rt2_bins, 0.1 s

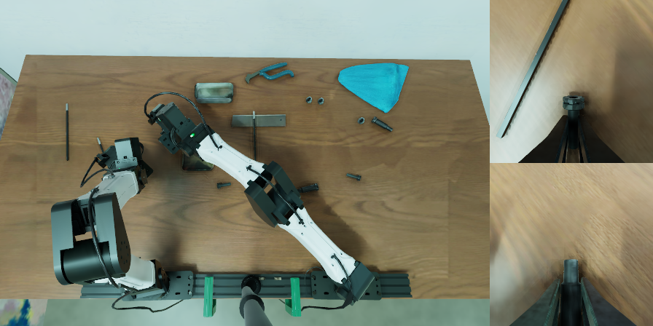R 452 261 20, 43 51 -75, 77 -64 0, 17. L 312 366 16, 31 39 -87, 78 -63 0, 9. Camera 33 34 909, 34 -2 -94, 0 -100 2

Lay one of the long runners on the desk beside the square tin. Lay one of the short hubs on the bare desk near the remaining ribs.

0 128 128 128 128 128 128 255 128 128 128 128 128 128 255
